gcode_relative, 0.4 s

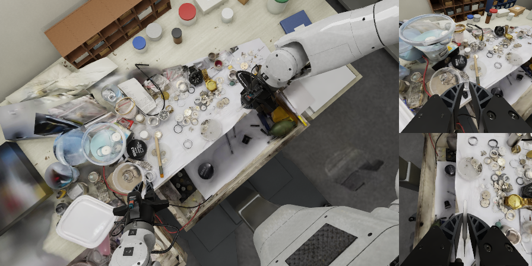R 318 -204 50, 0 35 -94, 100 1 0, 8. L 324 214 105, 55 -33 -77, -51 -86 0, 20. Camera 262 51 895, 9 -8 -99, -64 -77 0

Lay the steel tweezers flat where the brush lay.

T1 G91 G1 X-1.2 Y-0.5 Z-31.3 A0.0 B0.0 C0.0 S0.0
T2 G91 G1 X0.0 Y0.0 Z0.0 A0.0 B0.0 C0.0 S20.3
